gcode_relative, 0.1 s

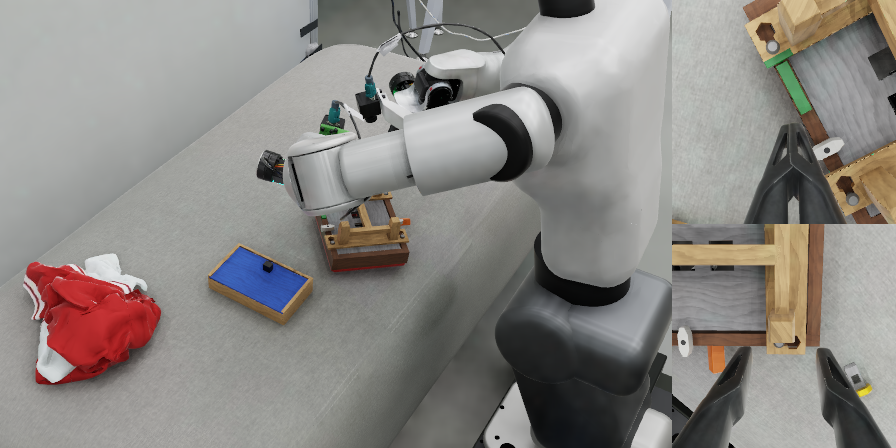R 256 -71 98, 37 22 -90, 68 -73 10, 29. L 305 36 76, 23 -49 -84, -96 -26 -11, 0. Camera -232 934 895, 38 -67 -64, -87 -50 1

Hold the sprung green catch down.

T1 G91 G1 X-0.7 Y0.7 Z-5.7 A-0.4 B-0.2 C0.5 S29.8
